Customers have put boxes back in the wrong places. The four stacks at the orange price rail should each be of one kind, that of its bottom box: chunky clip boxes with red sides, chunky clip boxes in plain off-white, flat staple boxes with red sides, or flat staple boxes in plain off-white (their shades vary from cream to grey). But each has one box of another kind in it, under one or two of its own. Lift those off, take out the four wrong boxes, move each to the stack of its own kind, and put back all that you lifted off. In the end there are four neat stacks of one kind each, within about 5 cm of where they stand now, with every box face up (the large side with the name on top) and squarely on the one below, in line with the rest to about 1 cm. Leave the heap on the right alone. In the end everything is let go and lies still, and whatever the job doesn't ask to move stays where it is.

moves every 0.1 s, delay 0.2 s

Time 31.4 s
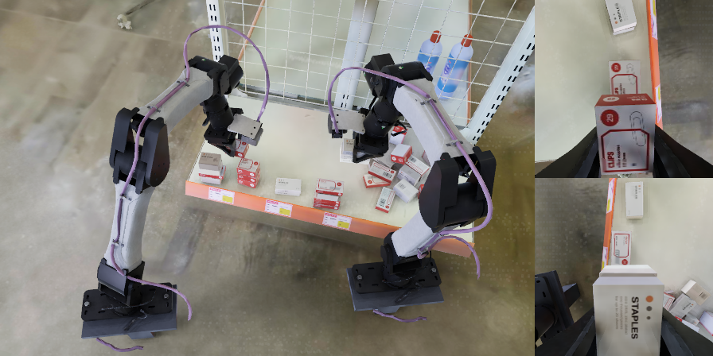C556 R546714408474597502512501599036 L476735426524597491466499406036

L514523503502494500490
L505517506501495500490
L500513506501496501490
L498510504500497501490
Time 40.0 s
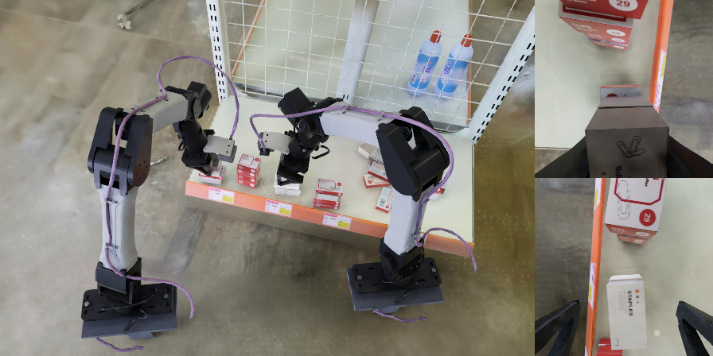C556 R504744417463593505516501599082 L458753425524597494484498401038

R494498499499500498500 L490460500502500499490
R488496499497500497500 L481453497501500500490
R470487500496501496500 L456462491
R456485499494502494500 L433475488
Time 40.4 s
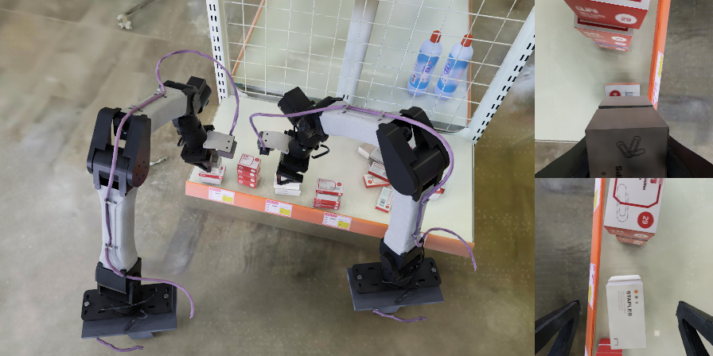C556 R503742418463593506516500599082 L457747425524597494484498401038

R442494498494502493500 L416489487501499500490
R437504499494504492500 L413497486502499500490
R438520501495504491500 L424500487502500500490
R440531504496504492500 L434500489502501500490
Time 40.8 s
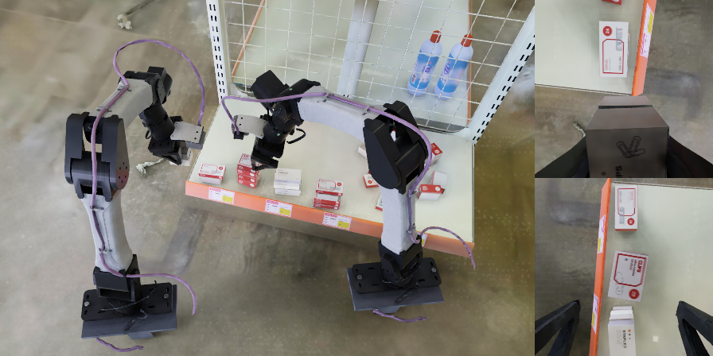C556 R485732422461592506516500599082 L435740424525597496490499401038

R449543504497503493500 L455501491500502500490
R456549505498502495500 L470504491499502500490
R471541503499501496500 L487504492498501500490
R479529503500500497500 L496504495498500499490
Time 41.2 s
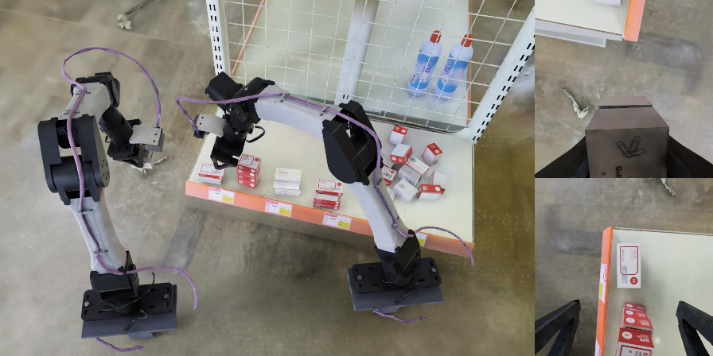C556 R463737424462592505517501599082 L414740422525597499495500400038

R488516502 L500504495
R493510501 L501504495
R498513497501499497500 L502503495
R500517496500499496500 L502504495
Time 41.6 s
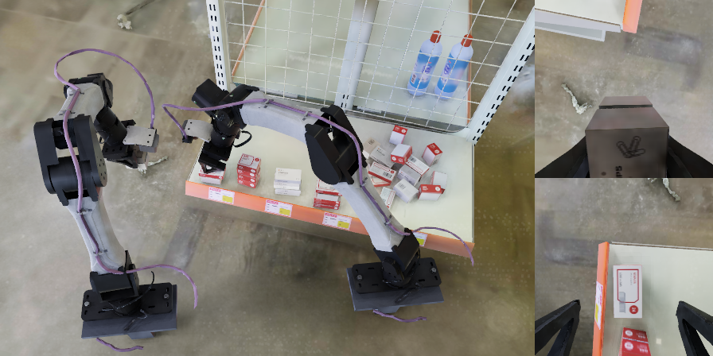C556 R457742426462592505517501599082 L411740422525597499495501400038

R500517496500499496500 L502504495
R500517495500499496500 L502504495
R500517496499499496500 L501503496
R501515496499499497500 L501502497
